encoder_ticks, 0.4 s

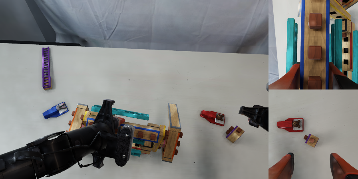R joints -11 67 -51 -1 55 8, 262 -354 221, 43 -12 -90, -32 -95 -2, 44. L joints -50 71 -50 22 35 35, 217 43 233, 55 -41 -73, -75 14 -65, 31. Camera -7 -9 758, 55 3 -83, 5 -100 0
1920,2806,1464,2032,2671,2135,44,1477,2860,1482,2302,2447,2444,31

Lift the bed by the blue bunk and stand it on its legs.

1920,2806,1464,2032,2671,2135,46,1481,2840,1474,2307,2406,2456,0
